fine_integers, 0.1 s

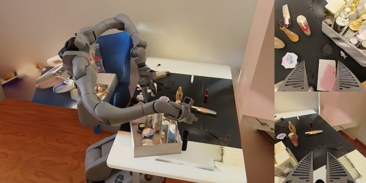R 625 -359 209, 54 54 -64, 70 -71 0, 41. L 443 -5 126, 23 -25 -94, -74 -67 -1, 98. Camera 123 -1543 1248, 12 82 -56, 99 -14 0
62521,-35924,20863,-23948,-9857,-11120,4131,44319,-463,12561,27087,-12046,4852,9802

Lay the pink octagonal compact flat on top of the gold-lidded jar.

62521,-35896,20862,-23943,-9856,-11122,4200,48321,5487,11118,27023,-11398,5425,10122
